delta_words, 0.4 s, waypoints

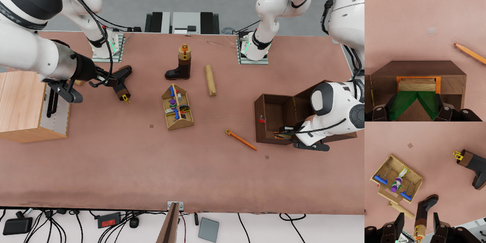R -260 520 350, 32 89 33, -79 6 61, 49. L 530 781 208, 2 99 11, -99 1 10, 61. Camera 936, 0 95 32, 100 0 0

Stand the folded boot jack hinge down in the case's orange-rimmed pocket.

R right 0 open 1 L left 2 away 1 ccw 1 open 15
